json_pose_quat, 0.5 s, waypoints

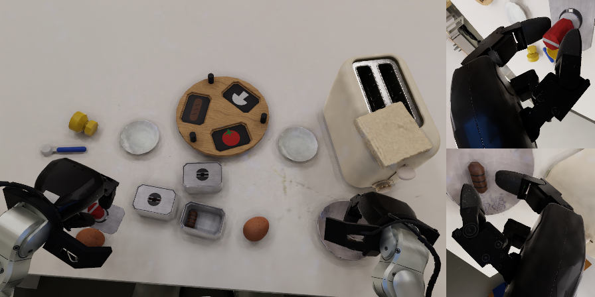R 210 -237 33, -25 18 -95, 97 -1 -25, 27, tips 5 67 131, 3 103 127, -40 44 61. L 206 216 113, -5 2 -100, -84 54 5, 18, tips -2 -74 129, -2 -98 132, -41 -42 56. Camera 50 -8 677, 45 3 -89, 6 -100 0
{"right": {"position": [0.210, -0.237, 0.033], "rotation": [0.153, -0.711, -0.686, 0.026], "gripper": 0.027, "thumb": [0.005, 0.067, 0.131], "index": [0.003, 0.103, 0.127], "middle": [-0.040, 0.044, 0.061]}, "left": {"position": [0.206, 0.216, 0.113], "rotation": [0.016, 0.479, -0.877, -0.022], "gripper": 0.018, "thumb": [-0.002, -0.074, 0.129], "index": [-0.002, -0.098, 0.132], "middle": [-0.041, -0.042, 0.056]}}

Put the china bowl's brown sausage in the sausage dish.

{"right": {"position": [0.205, -0.233, 0.013], "rotation": [0.154, -0.710, -0.686, 0.024], "gripper": 0.021, "thumb": [0.005, 0.068, 0.131], "index": [0.003, 0.102, 0.126]}, "left": {"gripper": 0.000, "thumb": [-0.002, -0.075, 0.129]}}
